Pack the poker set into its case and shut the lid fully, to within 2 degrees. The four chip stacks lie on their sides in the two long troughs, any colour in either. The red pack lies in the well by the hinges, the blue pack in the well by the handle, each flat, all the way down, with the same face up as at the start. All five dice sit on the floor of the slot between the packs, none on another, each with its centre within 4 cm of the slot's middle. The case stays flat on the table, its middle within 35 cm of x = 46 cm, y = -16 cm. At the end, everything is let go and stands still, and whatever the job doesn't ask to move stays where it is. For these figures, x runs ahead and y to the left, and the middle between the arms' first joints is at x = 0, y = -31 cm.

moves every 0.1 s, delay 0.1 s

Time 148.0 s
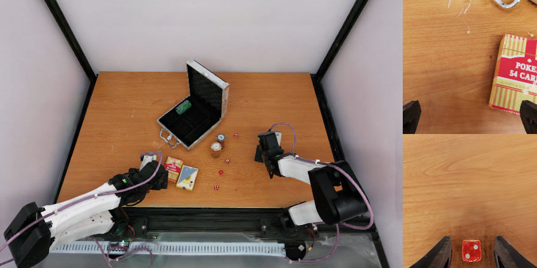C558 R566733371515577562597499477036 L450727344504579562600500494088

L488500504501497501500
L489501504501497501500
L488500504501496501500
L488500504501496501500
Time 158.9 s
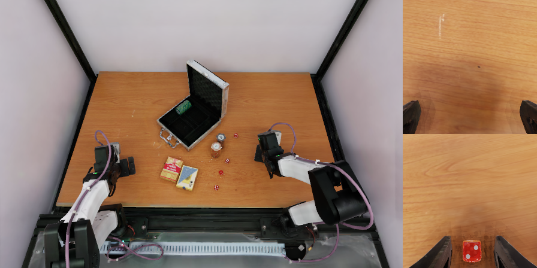C558 R566733371515577562597499477036 L414731355489581557598500519088

L497487511505499500500
L497489509504499500500
L497490508504499500500
L497491507504499500500
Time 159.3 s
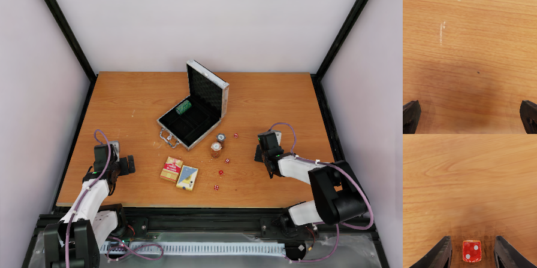C558 R566733371515577562597499477036 L414730356489580559598500519088

L497492507503499500500
L498492507503499500500
L498492507503499500500
L498492507503499500500
L498492507504499500500
L498492507504499500500
L498492506503499500500
L498492506503499500500
L498492506503499500500
L498492506503499500500
L496492507503499500500
L494492507503498500500
L493493508503498500500
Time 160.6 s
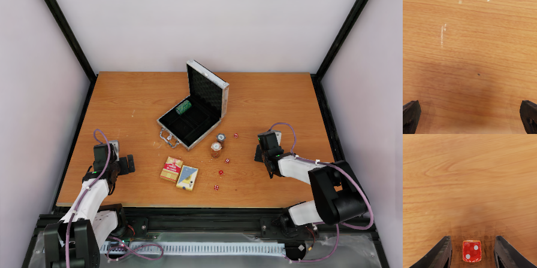C558 R566733371515577562597499477036 L414729357488580559598500520088

L493495507
L493495507
L492494508
L493494509503499501500
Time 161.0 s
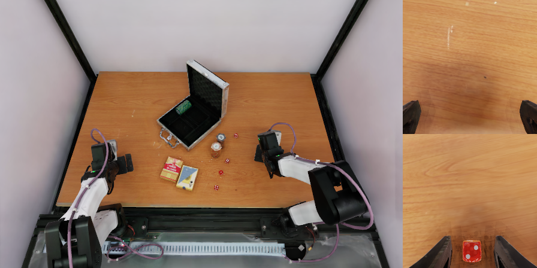C558 R566733371515577562597499477036 L412729357488580559598499521088

L493494509503499501500
L494494508
L492493508503499501500
L492493508503499500500
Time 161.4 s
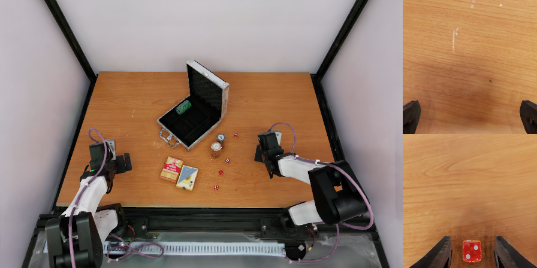C558 R566733371515577562597499477036 L410729358487580559597500522088

L492494509
L493494508502499500500
L493495508
L493494508503499501500
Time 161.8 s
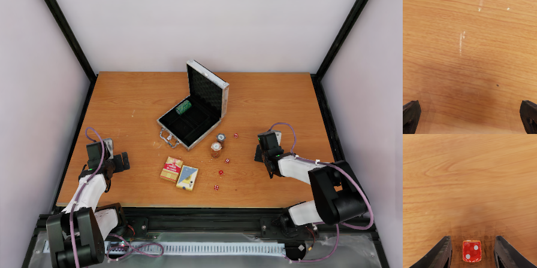C558 R566733371515577562597499477036 L408729359486580559597499524088

L493494508503499501500
L493494508503499501500
L492494508
L492494508
